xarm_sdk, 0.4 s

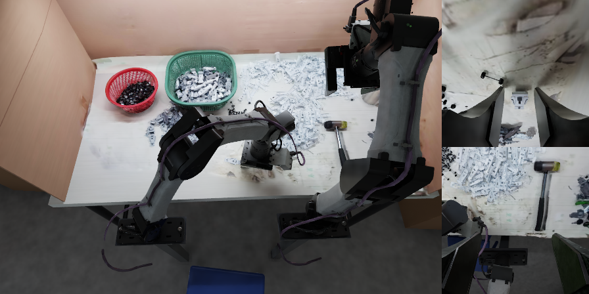R 275 -295 313, 46 -1 -89, 0 -100 1, 87. L 221 -57 17, -1 1 -100, -97 26 1, 38. Camera -170 23 858, 47 0 -88, -3 -100 -2
right.set_servo_cartesian([274.8, -295.0, 313.5, 179.0, -27.4, 0.5])
right.set_gripper_position(850)
left.set_servo_cartesian([220.8, -57.2, 16.9, 179.3, 0.2, -104.9])
left.set_gripper_position(368)

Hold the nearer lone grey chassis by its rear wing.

left.set_servo_cartesian([219.4, -55.0, 16.1, 179.1, 0.4, -104.9])
left.set_gripper_position(330)
